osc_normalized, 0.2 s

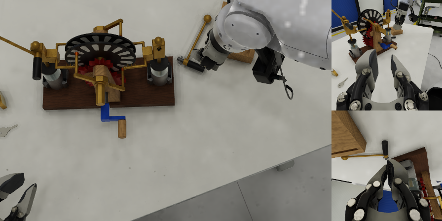R 555 -137 75, 18 20 -96, -73 68 1, 0. L 389 231 169, 58 -82 3, -82 -58 0, 25. Camera 204 50 925, 30 -9 -95, -29 -96 0

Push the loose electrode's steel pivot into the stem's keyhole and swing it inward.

[0.009, 0.002, -0.034, -0.007, -0.011, 0.005, 1.00, 0.000, 0.000, 0.000, 0.000, 0.000, 0.000, 0.60]
